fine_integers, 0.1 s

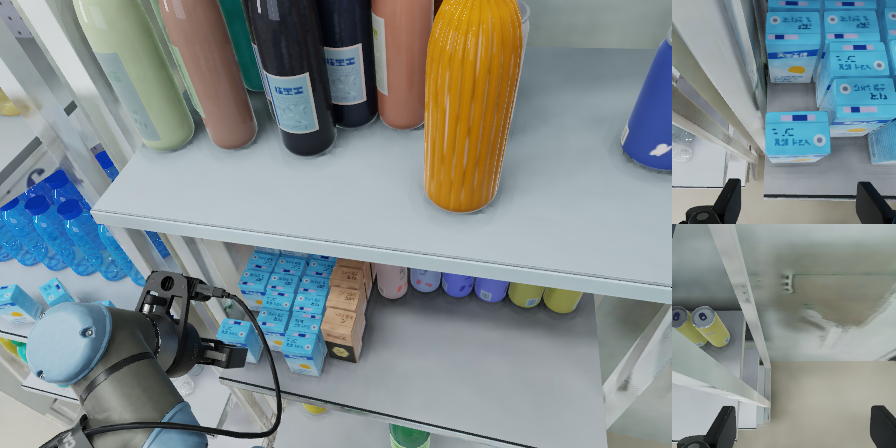R 377 -347 418, 48 -2 -88, -1 -100 2, 88. L 326 352 109, 44 -1 -90, -1 -100 0, 76. Camera 72 10 757, 61 26 -75, 25 -96 -12
37744,-34713,41770,30274,-19,7706,8758,32641,35230,10854,30525,-213,7110,7632

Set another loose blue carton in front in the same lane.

37745,-34712,41772,30274,-19,7707,8760,32748,36075,10965,30562,-26,7018,7640
